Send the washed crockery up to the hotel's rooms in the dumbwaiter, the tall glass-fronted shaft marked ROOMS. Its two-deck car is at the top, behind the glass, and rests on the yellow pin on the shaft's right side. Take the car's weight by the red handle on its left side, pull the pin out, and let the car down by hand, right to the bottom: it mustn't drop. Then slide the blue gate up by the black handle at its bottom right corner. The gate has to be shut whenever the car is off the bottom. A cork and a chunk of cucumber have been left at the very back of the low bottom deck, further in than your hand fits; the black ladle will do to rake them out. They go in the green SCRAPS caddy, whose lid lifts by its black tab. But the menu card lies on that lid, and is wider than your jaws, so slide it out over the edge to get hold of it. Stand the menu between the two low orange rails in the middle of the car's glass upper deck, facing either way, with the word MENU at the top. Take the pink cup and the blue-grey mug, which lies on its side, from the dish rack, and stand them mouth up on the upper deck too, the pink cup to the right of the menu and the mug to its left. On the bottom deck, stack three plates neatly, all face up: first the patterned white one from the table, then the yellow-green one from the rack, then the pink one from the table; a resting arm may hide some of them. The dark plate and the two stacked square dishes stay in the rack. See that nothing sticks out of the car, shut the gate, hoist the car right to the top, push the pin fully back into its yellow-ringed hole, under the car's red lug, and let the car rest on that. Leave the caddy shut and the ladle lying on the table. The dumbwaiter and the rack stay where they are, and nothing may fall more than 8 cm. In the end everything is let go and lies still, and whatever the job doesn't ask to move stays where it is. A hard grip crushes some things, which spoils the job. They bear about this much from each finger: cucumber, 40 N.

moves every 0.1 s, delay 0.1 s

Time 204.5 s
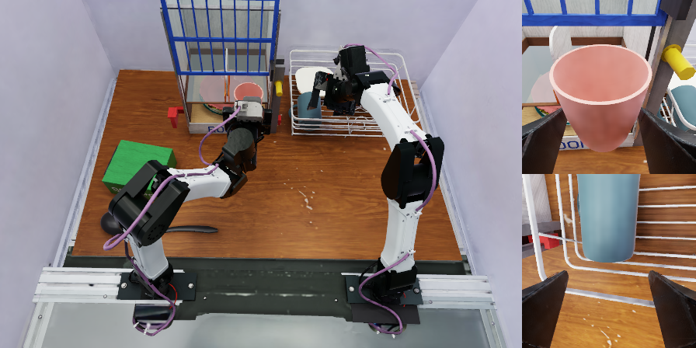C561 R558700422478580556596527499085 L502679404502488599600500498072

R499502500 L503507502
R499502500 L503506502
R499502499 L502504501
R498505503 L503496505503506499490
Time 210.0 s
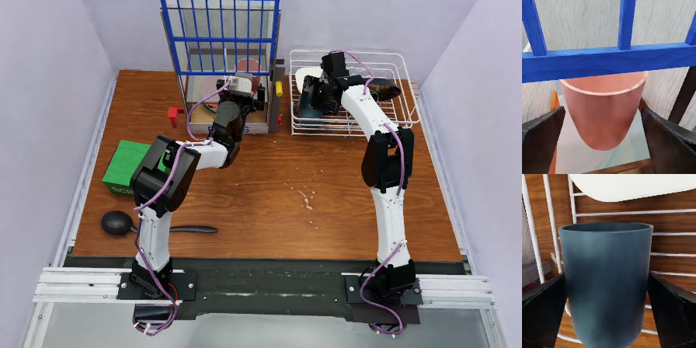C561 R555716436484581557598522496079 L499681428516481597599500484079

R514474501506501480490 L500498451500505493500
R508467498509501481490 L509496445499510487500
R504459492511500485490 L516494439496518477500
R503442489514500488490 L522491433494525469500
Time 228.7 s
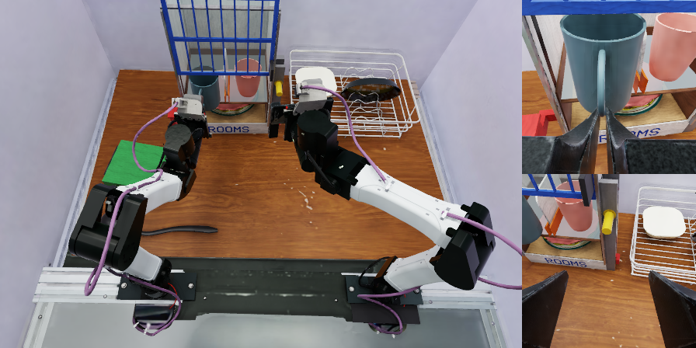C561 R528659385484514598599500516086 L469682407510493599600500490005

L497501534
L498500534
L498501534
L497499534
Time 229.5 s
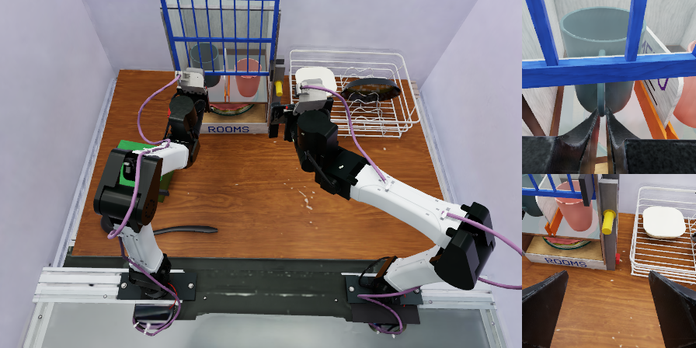C561 R528659385484514598599500516086 L468681427509491599600500491005

L496509509
L496506506
L496503504
L496502502
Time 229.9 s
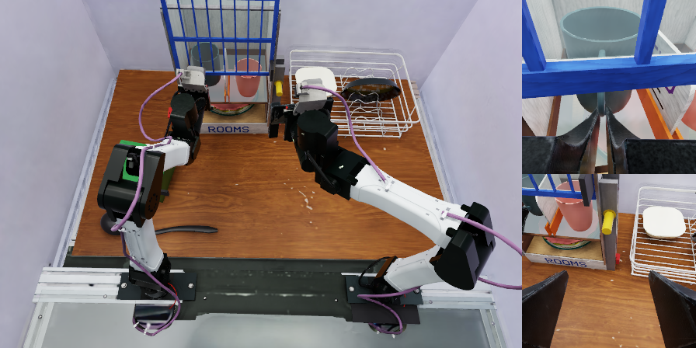C561 R528659385484514598599500516086 L468683429509492599600500491005

L496503502
L497503501
L498504501
L500504500
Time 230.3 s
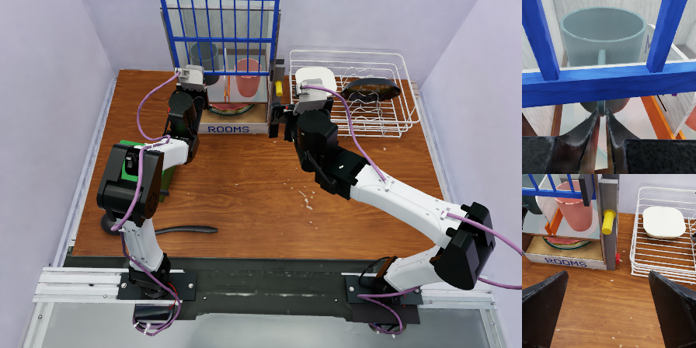C561 R528659385484514598599500516086 L467683430510492599599500490005

L501503500
L501502500
hold
hold
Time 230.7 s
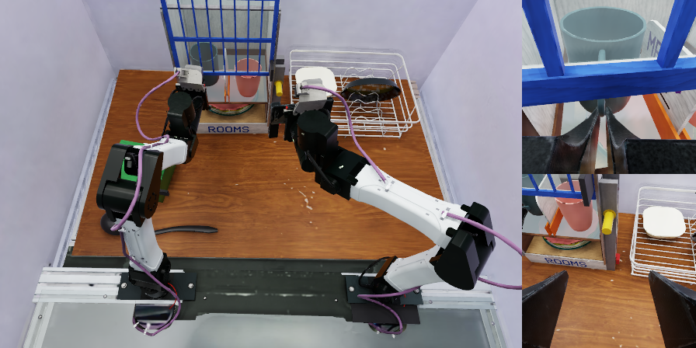C561 R528659385484514598599500516086 L467683430511493599599500489005

R498500505500503499475 L500500500500500500522
R496500510500505499475 L500501500500500500522
R490498518500507499481 L500501500500500500520
R483497524499508499500 L500502499
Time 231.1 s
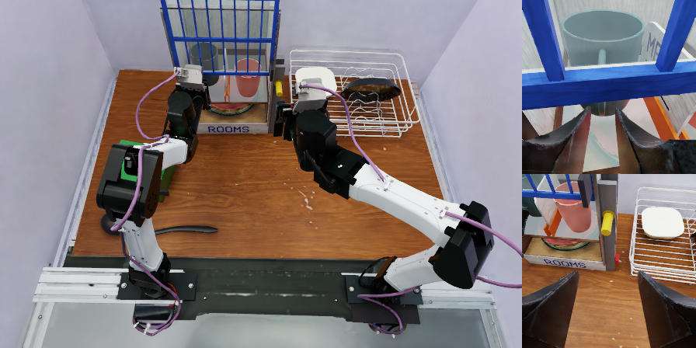C561 R527658387486514598599500514062 L467683430511492599599500489025

R480496527499508499500 L500502499
R480497526498508499500 L500502499
R483499524498507498500 L499501491501499500500
R484501524498506498500 L498500484
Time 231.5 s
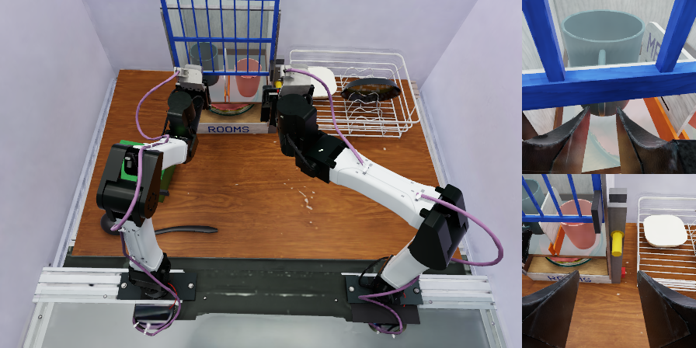C561 R519655396493512599600502507061 L467683430511492599599500489026

R487503524498504497500 L496503470
R490504525498504497500 L495505457499499500500
R496505525498503497500 L492504447497499500500
R500505525498503497500 L491505443495499501500
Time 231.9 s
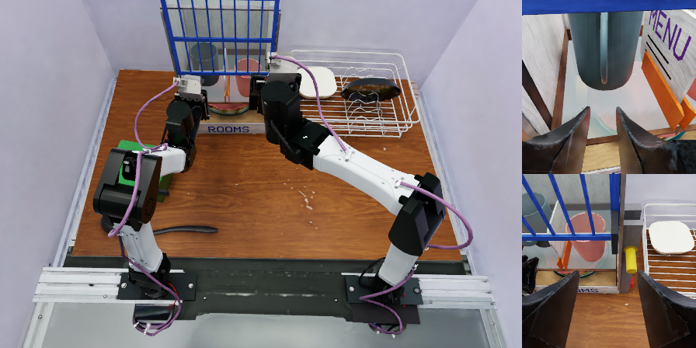C561 R514654401494512599600502506061 L465688422511497599599501489026

R505506526497503497500 L484503441493497500500
R505506527497502497500 L477507439490496500500
R503507526497500497500 L462517450488492500500
R501509525497500497500 L448527462487489500500
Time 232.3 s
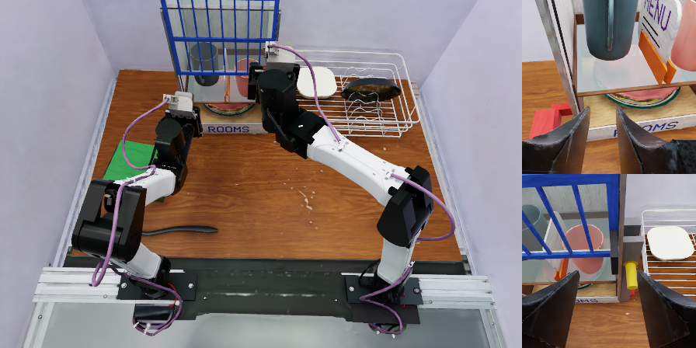C561 R515653409498511599600503502061 L460685403510500600600500490026

R501510522497499496500 L447544482484488501500
R501509520498500496500 L458557492482490501500
R501509513498499496500 L479546495486495500500
R501507509498499496500 L494535495490499500500
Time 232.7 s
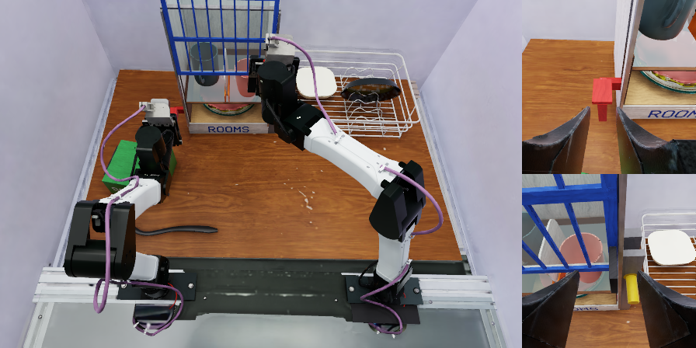C561 R515654414498511599600503501061 L444694401496511599600501504026

R501506507498499497500 L500521493493501500500
R501506506498499497500 L500514493496501500500
R502506506498499496500 L500513493496500500500
R502507506498500496500 L500513493496500500500
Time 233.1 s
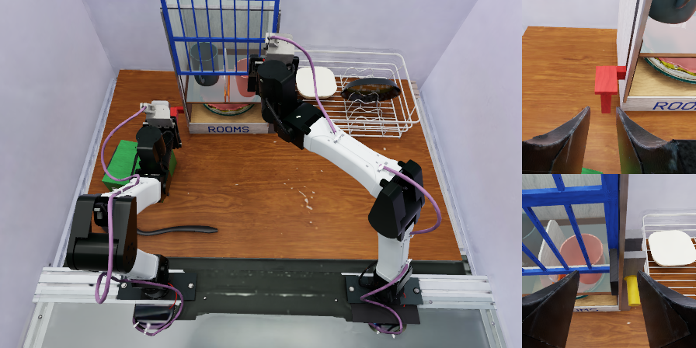C561 R514654414497511599600504502061 L445697401497513599600501503026

R502507506498500496500 L500511494496500500500
R502506504498500497500 L499508496
R501504501 L499503498
hold
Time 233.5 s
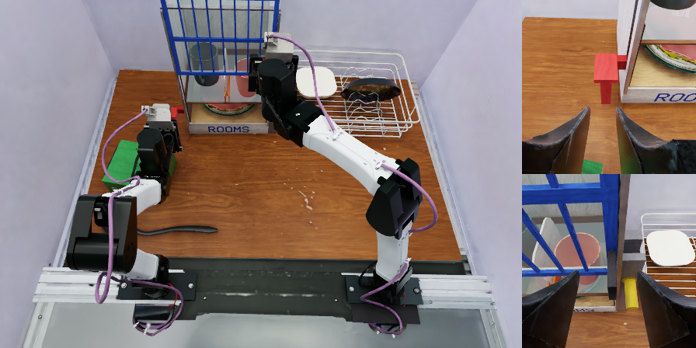C561 R515655416498513599600501502061 L445700400497517599600501503026

R500498499
R499497499 L500498500
R500497499 L500498500
R499498499 L500497500
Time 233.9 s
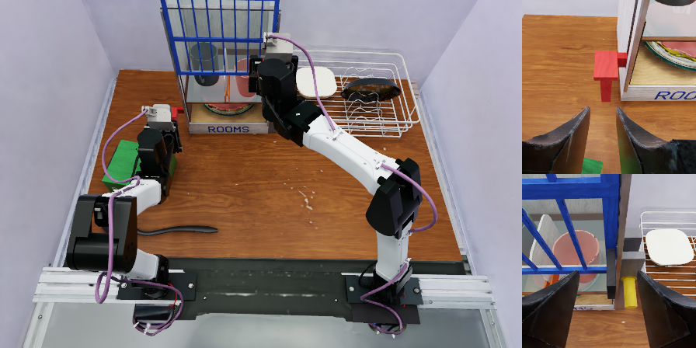C561 R515656416498514599600500502061 L445700399497517598600501503026

L500497500
L500497500
L500497500
L500498500
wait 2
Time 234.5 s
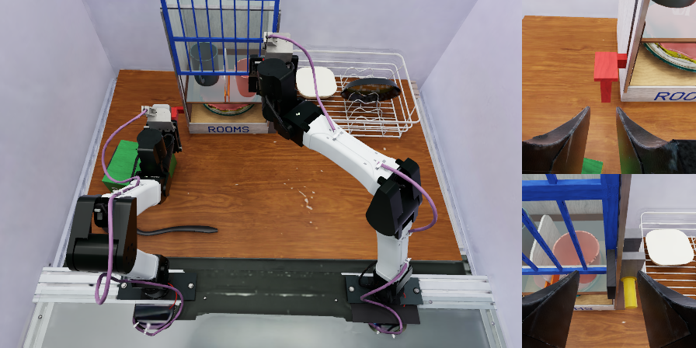C561 R515656416498514599600500502061 L445700399497517599600501503026

hold
R501499500500500501460
R501499500500500501460
R501499500500500500460
R500499500500500500478
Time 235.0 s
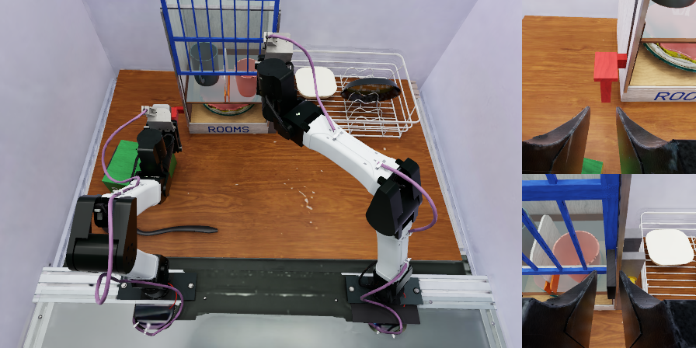C561 R515656416498514599600500502020 L445700399497517599600501503026

R500499500500500500483
R498498500500499501493
R497499500500498501493
R497499500500498501493
R497499500
R498500499
R498506499
R499512499
R499527499
R499541498
